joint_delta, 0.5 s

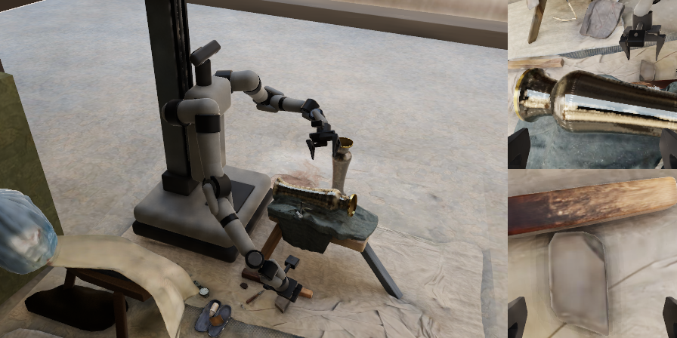R joints -16 18 18 -43 -55 -29 -69, 491 -324 75, 9 42 -90, 98 -18 1, 83. L joints -4 52 -5 -134 17 18 -58, 497 62 442, 24 -85 -46, -95 -11 -30, 79. Torso joints 77. Base. Camera 799 -1383 1372, -31 76 -56, 93 38 0

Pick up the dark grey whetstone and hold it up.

R509527427482556518508499 L494507494503505498504501 T499 B500500500
